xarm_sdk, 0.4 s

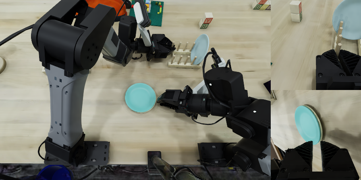R 168 -29 45, 26 71 -65, -22 -61 -76, 16. L 401 -84 41, 17 -96 -22, -98 -18 3, 7. Camera 22 57 530, 36 1 -93, 1 -100 -1
right.set_servo_cartesian([168.0, -29.4, 44.8, -130.5, -0.2, -20.1])
right.set_gripper_position(144)
left.set_servo_cartesian([400.9, -84.0, 41.4, 172.7, -77.4, -72.6])
left.set_gripper_position(61)

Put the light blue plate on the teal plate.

right.set_servo_cartesian([204.4, -57.2, 103.3, -141.2, -6.9, -19.3])
right.set_gripper_position(249)
left.set_servo_cartesian([401.1, -84.0, 41.5, 172.2, -77.3, -72.0])
left.set_gripper_position(0)
